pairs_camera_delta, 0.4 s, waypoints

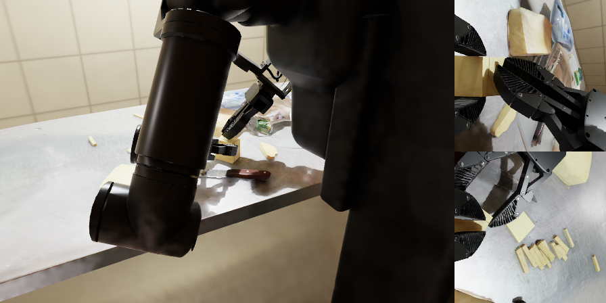R 1 -53 1012, -64 70 31, -9 -47 88, 14. L -9 -13 1001, 46 0 89, 86 23 -45, 54. Camera 504, 0 -88 -47

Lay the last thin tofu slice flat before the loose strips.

R: position x=+0 y=+0 z=+0 rotation rx=-0.1 ry=-0.1 rz=+0.0 grip=+1 | L: position x=-2 y=+2 z=-4 grip=-2
